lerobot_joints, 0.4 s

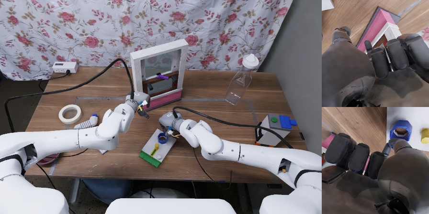R joints -4 -52 -85 -128 -39 -40 35, 482 -15 91, 1 1 -100, -96 -27 -1, 0, tips -30 -163 225, -30 -167 226, -13 -144 135, 8 -147 132, 29 -154 129. L joints -9 56 92 -132 20 59 -15, 556 74 159, 12 -3 -99, 99 6 11, 40, tips -62 141 225, -62 190 226, -25 147 126, -5 153 128, 13 161 121. Camera -9 17 968, 59 -1 -81, 1 -100 2
{"right_j1.pos": -3.6, "right_j2.pos": -52.3, "right_j3.pos": -84.6, "right_j4.pos": -127.8, "right_j5.pos": -39.0, "right_j6.pos": -39.5, "right_j7.pos": 34.8, "right_grip.pos": 0, "right_thumb_x.pos": -29.7, "right_thumb_y.pos": -163.4, "right_thumb_z.pos": 225.0, "right_index_x.pos": -29.9, "right_index_y.pos": -167.0, "right_index_z.pos": 226.5, "right_middle_x.pos": -12.7, "right_middle_y.pos": -143.6, "right_middle_z.pos": 134.6, "right_ring_x.pos": 7.8, "right_ring_y.pos": -147.0, "right_ring_z.pos": 131.7, "right_little_x.pos": 28.6, "right_little_y.pos": -153.7, "right_little_z.pos": 128.9, "left_j1.pos": -9.4, "left_j2.pos": 55.8, "left_j3.pos": 92.0, "left_j4.pos": -131.9, "left_j5.pos": 20.3, "left_j6.pos": 59.0, "left_j7.pos": -15.1, "left_grip.pos": 41, "left_thumb_x.pos": -61.8, "left_thumb_y.pos": 141.3, "left_thumb_z.pos": 225.5, "left_index_x.pos": -62.1, "left_index_y.pos": 190.5, "left_index_z.pos": 226.2, "left_middle_x.pos": -24.9, "left_middle_y.pos": 147.3, "left_middle_z.pos": 126.0, "left_ring_x.pos": -5.1, "left_ring_y.pos": 153.5, "left_ring_z.pos": 128.1, "left_little_x.pos": 12.8, "left_little_y.pos": 160.8, "left_little_z.pos": 120.5}

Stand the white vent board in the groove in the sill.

{"right_j1.pos": -3.6, "right_j2.pos": -52.4, "right_j3.pos": -84.5, "right_j4.pos": -128.0, "right_j5.pos": -39.1, "right_j6.pos": -39.1, "right_j7.pos": 34.4, "right_grip.pos": 0, "right_thumb_x.pos": -29.8, "right_thumb_y.pos": -163.3, "right_thumb_z.pos": 225.0, "right_index_x.pos": -29.9, "right_index_y.pos": -166.9, "right_index_z.pos": 226.4, "right_middle_x.pos": -12.7, "right_middle_y.pos": -143.6, "right_middle_z.pos": 134.5, "right_ring_x.pos": 7.8, "right_ring_y.pos": -147.0, "right_ring_z.pos": 131.7, "right_little_x.pos": 28.6, "right_little_y.pos": -153.7, "right_little_z.pos": 128.9, "left_j1.pos": -12.3, "left_j2.pos": 54.4, "left_j3.pos": 103.8, "left_j4.pos": -131.9, "left_j5.pos": 41.2, "left_j6.pos": 60.3, "left_j7.pos": -14.5, "left_grip.pos": 44, "left_thumb_x.pos": -61.4, "left_thumb_y.pos": 142.2, "left_thumb_z.pos": 225.3, "left_index_x.pos": -62.1, "left_index_y.pos": 190.4, "left_index_z.pos": 226.2, "left_middle_x.pos": -24.9, "left_middle_y.pos": 147.3, "left_middle_z.pos": 126.0, "left_ring_x.pos": -5.1, "left_ring_y.pos": 153.5, "left_ring_z.pos": 128.1, "left_little_x.pos": 12.8, "left_little_y.pos": 160.8, "left_little_z.pos": 120.5}
